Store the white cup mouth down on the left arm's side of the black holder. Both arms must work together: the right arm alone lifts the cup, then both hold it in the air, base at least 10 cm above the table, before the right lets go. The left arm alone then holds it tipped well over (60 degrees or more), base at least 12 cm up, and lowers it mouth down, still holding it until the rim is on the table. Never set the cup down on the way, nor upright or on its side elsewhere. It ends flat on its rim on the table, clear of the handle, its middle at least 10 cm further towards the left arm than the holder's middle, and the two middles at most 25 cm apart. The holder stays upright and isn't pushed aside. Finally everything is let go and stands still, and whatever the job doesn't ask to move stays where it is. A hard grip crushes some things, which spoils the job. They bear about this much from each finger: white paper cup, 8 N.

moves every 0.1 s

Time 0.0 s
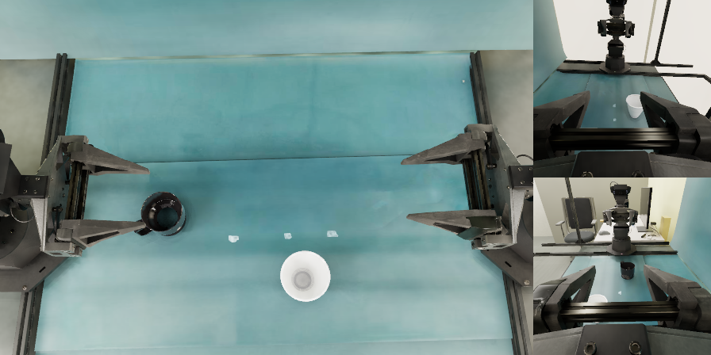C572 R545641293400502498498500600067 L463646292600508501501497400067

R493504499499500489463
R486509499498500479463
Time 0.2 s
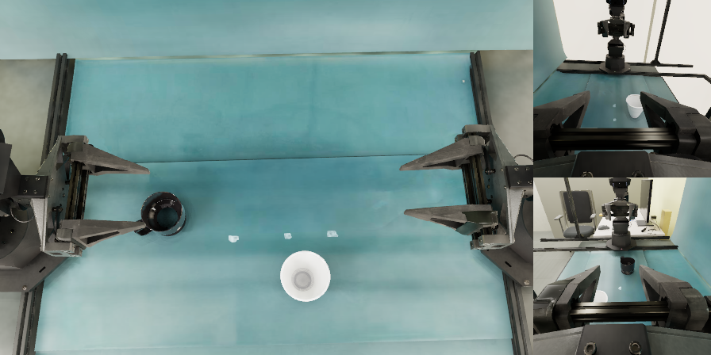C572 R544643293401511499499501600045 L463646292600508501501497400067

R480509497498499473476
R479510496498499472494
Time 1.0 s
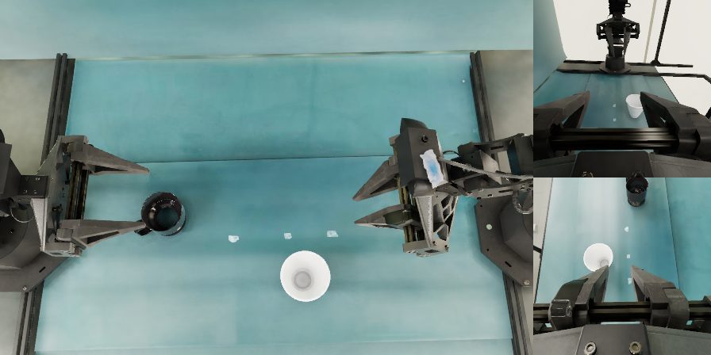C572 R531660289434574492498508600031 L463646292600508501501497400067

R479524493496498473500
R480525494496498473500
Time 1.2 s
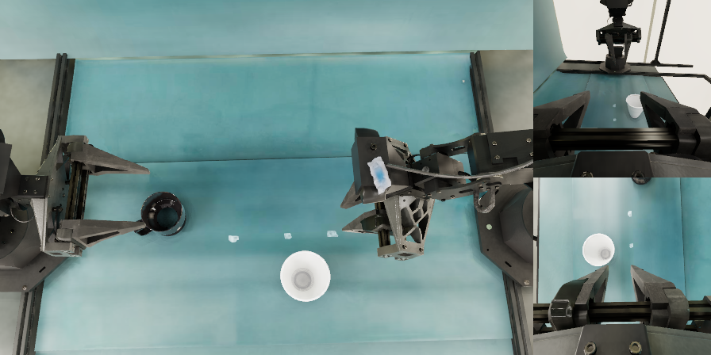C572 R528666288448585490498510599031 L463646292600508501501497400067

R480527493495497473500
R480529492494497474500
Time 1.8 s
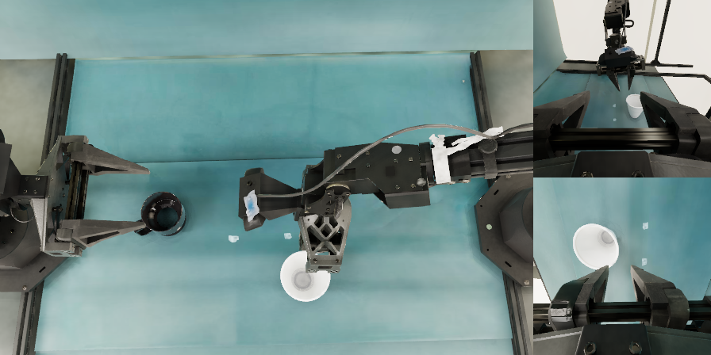C572 R519687283497598481500519598031 L463646292600508501501497400067

R491505496497498493500
R494496498
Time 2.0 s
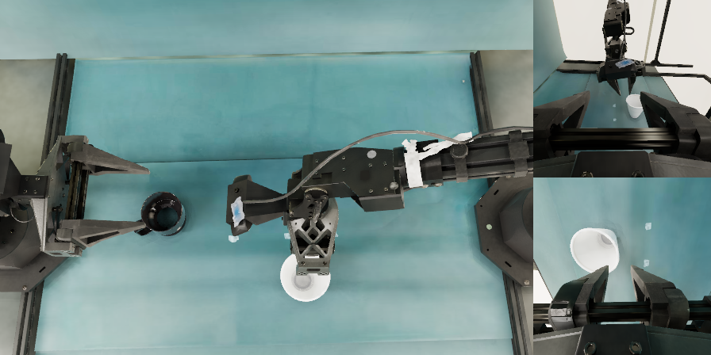C572 R519690282503598479500521598031 L463646292600508501501497400067

R495490500
R495489500
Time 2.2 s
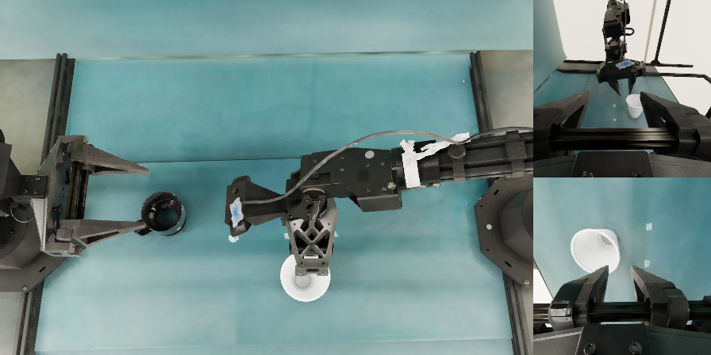C572 R518690282503598479500521598031 L463646292600508501501497400067

R496488501
R496488501
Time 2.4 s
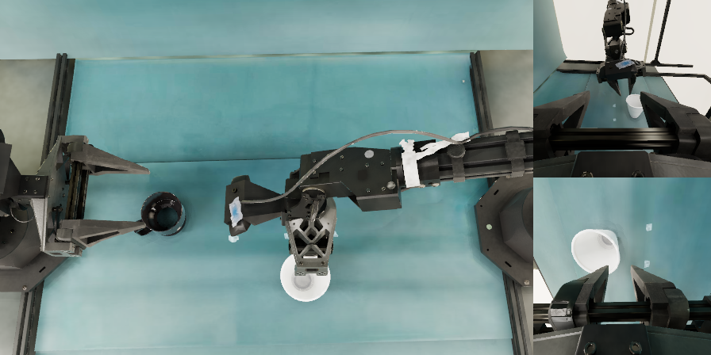C572 R518689282503598479500521598031 L463646292600508501501497400067

R497490500
R498491500
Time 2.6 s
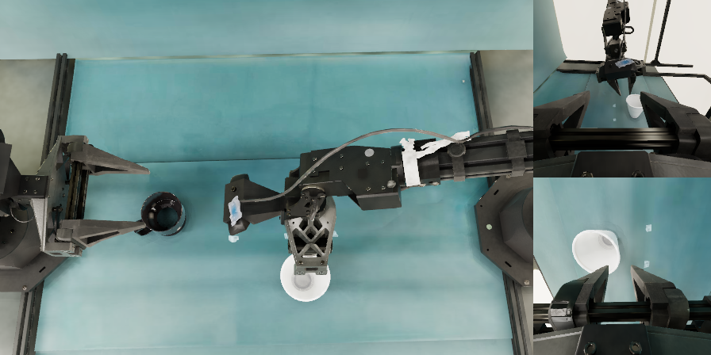C572 R518689282502598479499521598031 L463646292600508501501497400067

R499493500
R499495500
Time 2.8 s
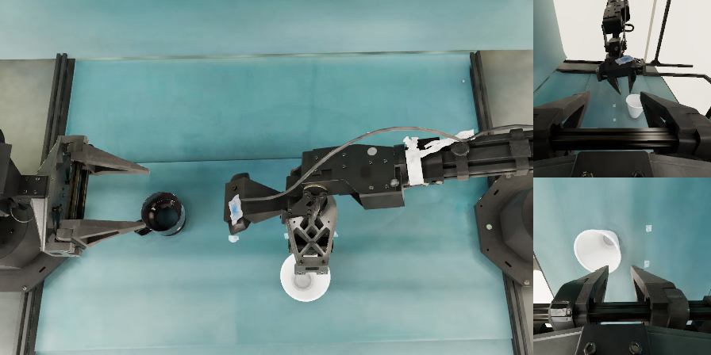C572 R517687282501598479499521598031 L463646292600508501501497400067

R500498500
R500499500
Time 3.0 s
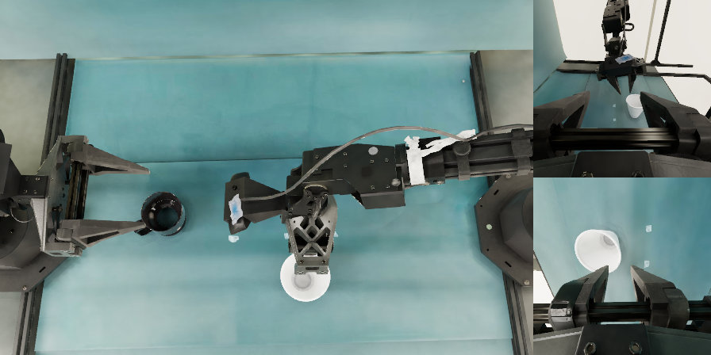C572 R517687282501598479499521598031 L463646292600508501501497400067

hold
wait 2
R499512497
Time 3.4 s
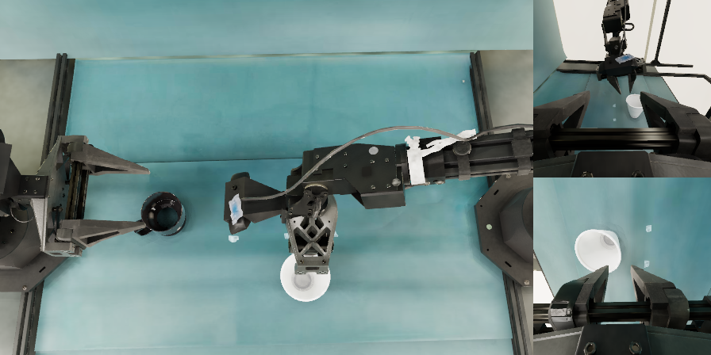C572 R517687282501598479499521598031 L463646292600508501501497400067

R499524494
R501534491
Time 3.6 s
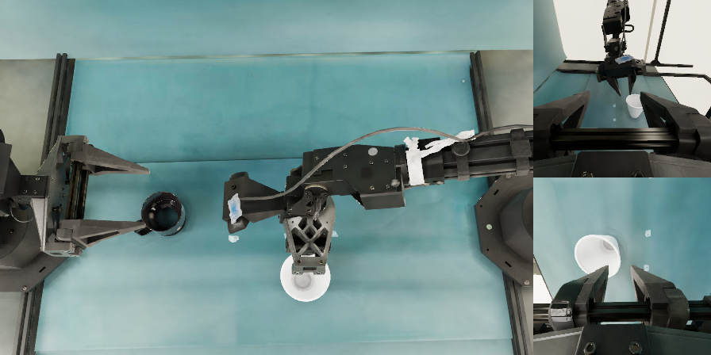C572 R516689282498598479499521598031 L463646292600508501501497400067

R504542489
R505539489500499497500
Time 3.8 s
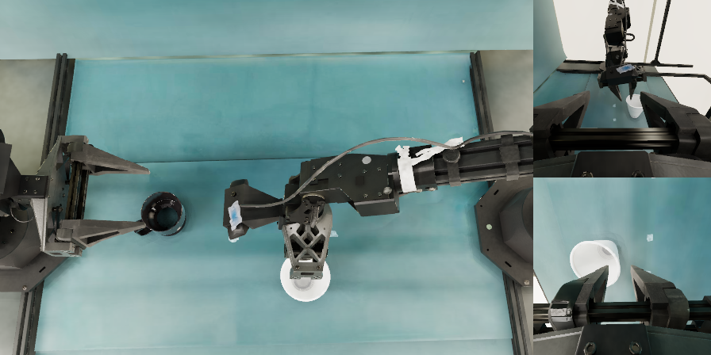C572 R515695281498598479500521598031 L463646292600508501501497400067

R506535490500499497500
R506526492500499497500
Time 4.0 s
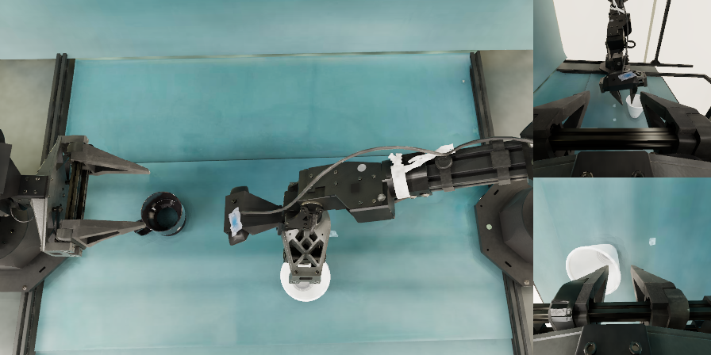C572 R515699280498598479500521598031 L463646292600508501501497400067

R506520494500499497500
R507515495500499496500
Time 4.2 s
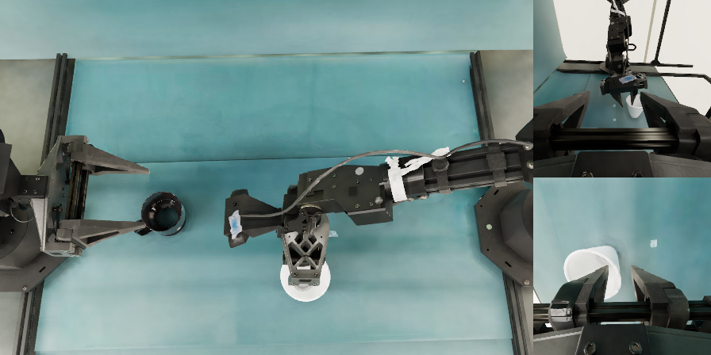C572 R515700279498598479500521598031 L463646292600508501501497400067

R508513496500499496500
R508512496500499496475
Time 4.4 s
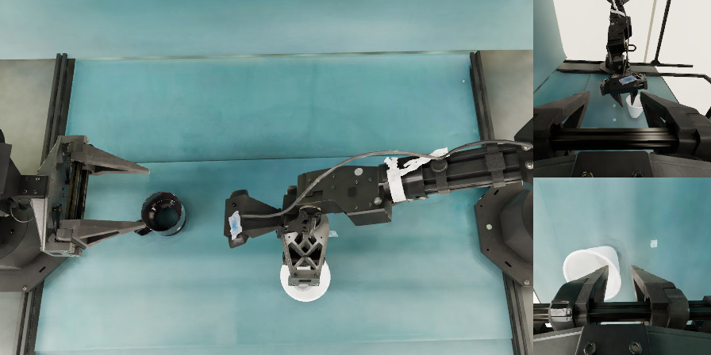C572 R515700279498598479500521598025 L463646292600508501501497400067

R507510496500499497475
R507510497500499497487
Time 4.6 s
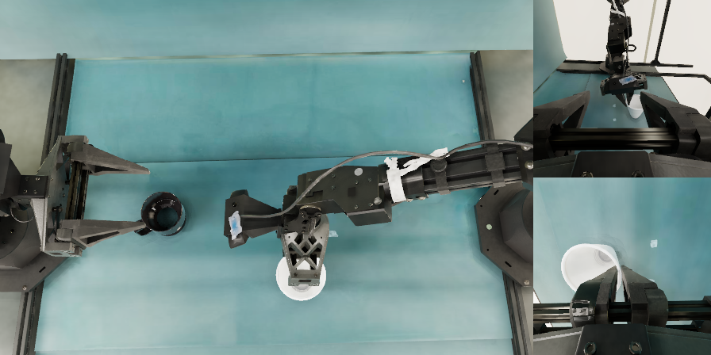C572 R515700279498598479500521598004 L463646292600508501501497400067

R507510496500499497500
R506509497500499497500
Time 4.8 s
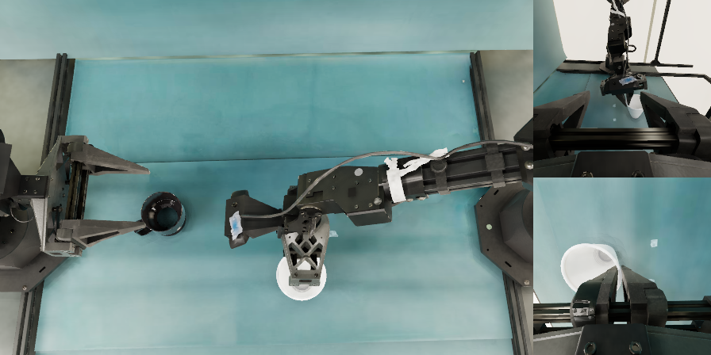C572 R515701279498598479500521598004 L463646292600508501501497400067

R505509497
R503490497501499508500 L504504496500501500500
R501472497503500519500 L508507492500502499500
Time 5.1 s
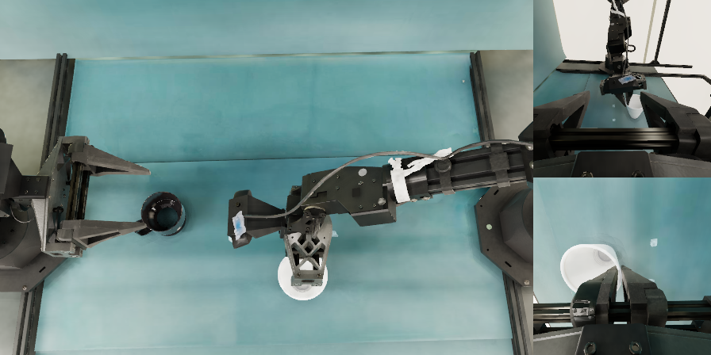C572 R516700279494598480499520598004 L463647291600507500501497400067

R497461497504501527500 L510511489500503499500
R493457499504502531500 L511511489500504498500
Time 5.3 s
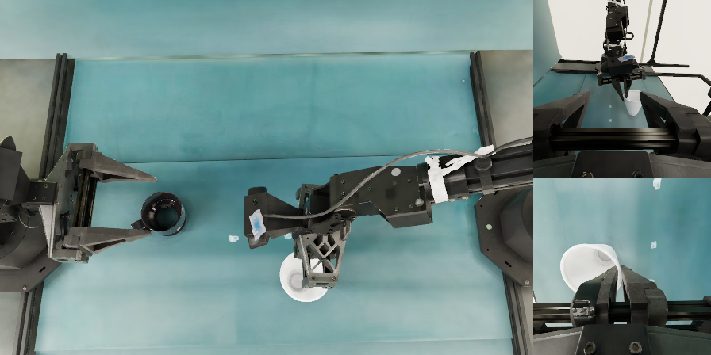C572 R515693279477596482496518598004 L465649289600507498498496400067

R491463501504502532500 L511511490501503498500
R490467501504502532500 L511511490501503498500
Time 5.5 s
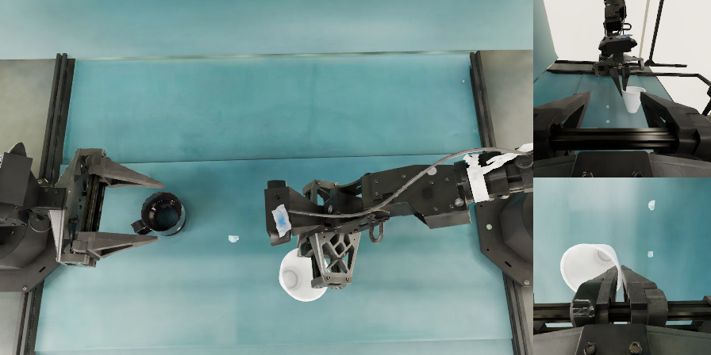C572 R514686279459590484494515599004 L467651287600506496497497400067

R489470501503503532500 L511510488501504498500
R488471501503503531500 L511510488501504498500
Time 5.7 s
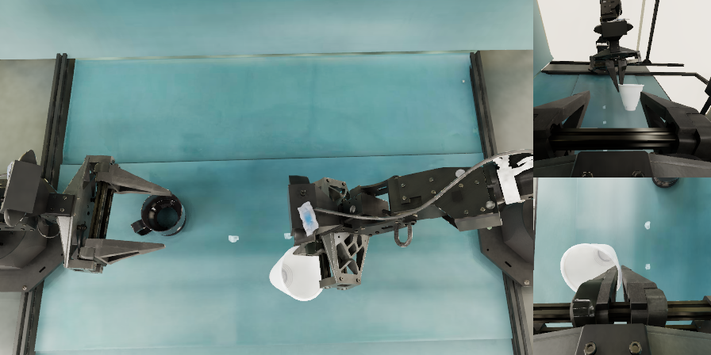C572 R512681279442580486493512599004 L469653285600505494494497400067

R487474501503502531500 L511510489501503498500
R486475501503502532500 L511510488501503498500
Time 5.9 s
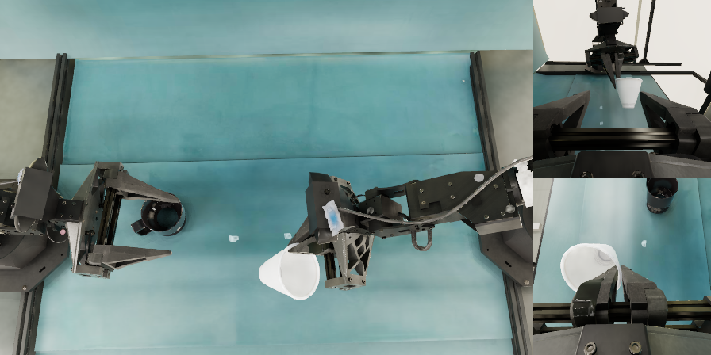C572 R509677279428568488492509599004 L471655283600505492492497400067

R486477501503502532500 L511510489501504498500
R486477501502503532500 L510510489501504498500
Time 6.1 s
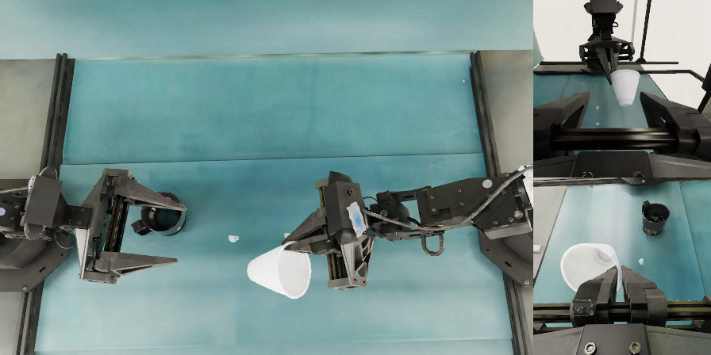C572 R506673280416553490492506599004 L473657281599504490490498401067

R485479501502502531500 L511509489501503498500
R485481501502502531500 L511508489500503497500
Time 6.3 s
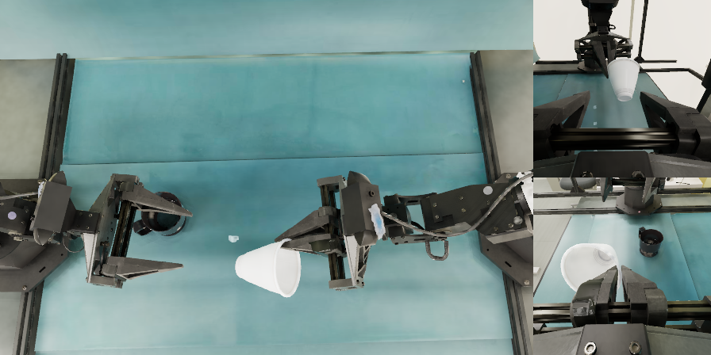C572 R504668280407536492493504600004 L475660280599504488488498401067

R485485501502502531500 L512506488500503497500
R485487500502502531500 L513505489500503496500
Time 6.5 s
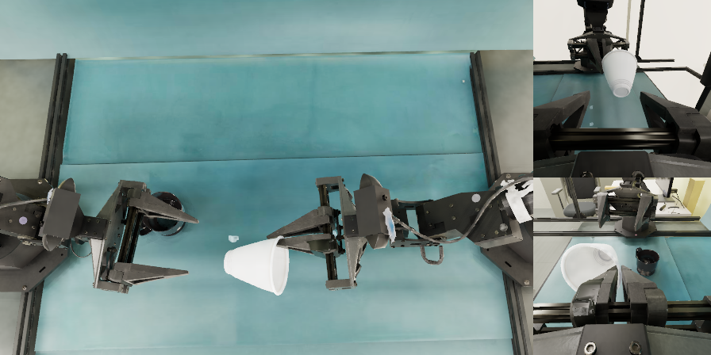C572 R501665281402517494494501600004 L476662278599504486486498401067

R487490500502502525500 L511503491500503497500
R491493499501501519500 L509500493500503497500
